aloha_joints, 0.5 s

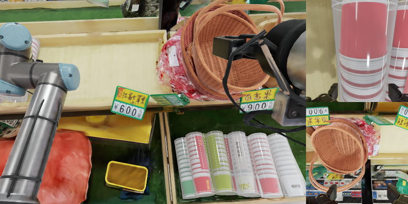R joints 92 -110 63 -101 -92 1, 395 -165 807, 85 0 -53, 0 100 0, 88. L joints 85 -75 69 -112 -59 5, 716 509 470, 44 47 -76, -9 87 49, 88. Camera 94 21 1046, 59 -3 -81, -6 -100 0
[1.478, -1.306, 1.209, -1.951, -1.033, 0.083, 1.00, 1.612, -1.920, 1.097, -1.759, -1.608, 0.024, 1.00]

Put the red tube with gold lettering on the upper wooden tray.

[1.372, -1.422, 1.116, -1.697, -1.015, -0.033, 1.00, 1.612, -1.920, 1.097, -1.759, -1.608, 0.024, 1.00]
